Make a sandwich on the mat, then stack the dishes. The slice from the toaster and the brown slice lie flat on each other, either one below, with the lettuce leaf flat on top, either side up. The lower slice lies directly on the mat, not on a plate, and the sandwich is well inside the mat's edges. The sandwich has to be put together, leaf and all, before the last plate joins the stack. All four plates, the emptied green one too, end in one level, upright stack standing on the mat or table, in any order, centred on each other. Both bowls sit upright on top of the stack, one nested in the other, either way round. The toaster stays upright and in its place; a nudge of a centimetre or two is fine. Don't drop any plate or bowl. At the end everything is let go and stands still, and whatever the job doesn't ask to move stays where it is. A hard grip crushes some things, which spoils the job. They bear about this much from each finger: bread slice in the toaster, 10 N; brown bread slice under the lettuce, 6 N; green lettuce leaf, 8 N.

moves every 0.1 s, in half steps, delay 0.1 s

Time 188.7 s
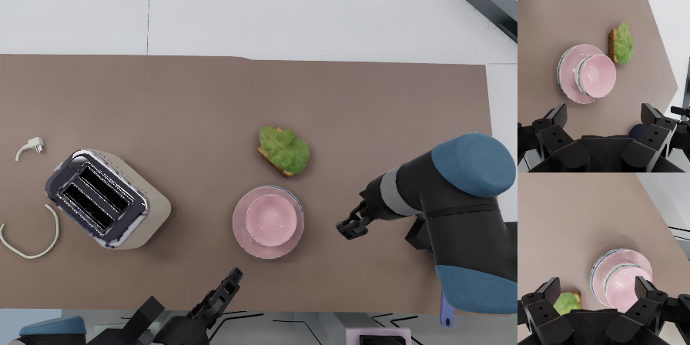C581 R547651252482597483435476428085 L485638220538580546555440558085

hold
hold
hold
hold
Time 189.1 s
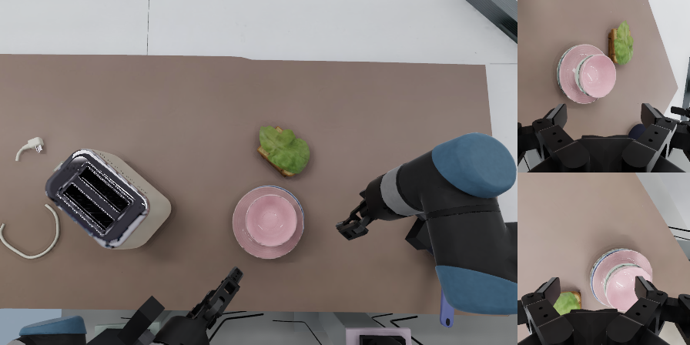C581 R547651252482597483435476428085 L485638220538580546555440558085

hold
hold
hold
hold
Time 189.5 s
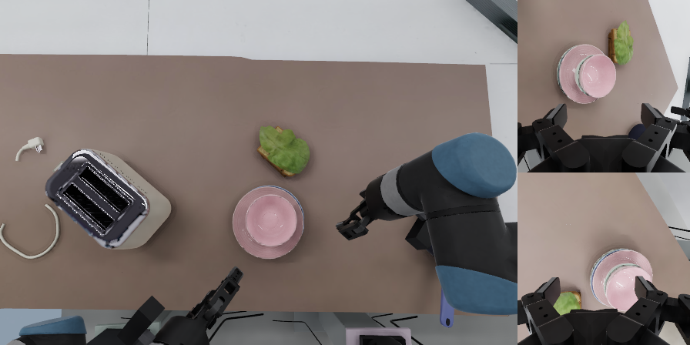C581 R547651252482597483435476428085 L485638220538580546555440558085

hold
hold
hold
hold
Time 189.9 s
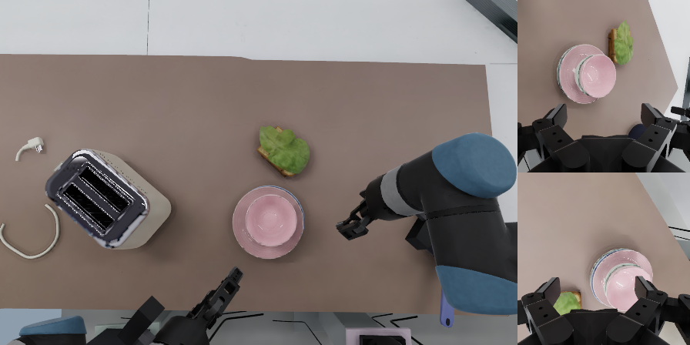C581 R547651252482597483435476428085 L485638220538580546555440558085

done
